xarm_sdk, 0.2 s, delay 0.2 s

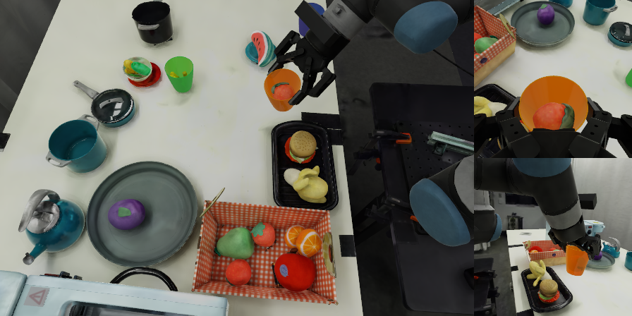R 425 -188 199, 55 35 -76, 56 -83 3, 74. Camera 499 274 750, 2 -46 -89, -100 -7 1
arm.set_servo_cartesian([424.8, -187.6, 198.6, 177.8, -40.9, 35.6])
arm.set_gripper_position(740)

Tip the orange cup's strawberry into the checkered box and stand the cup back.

arm.set_servo_cartesian([426.6, -167.9, 218.2, 177.4, -38.4, 39.4])
arm.set_gripper_position(341)
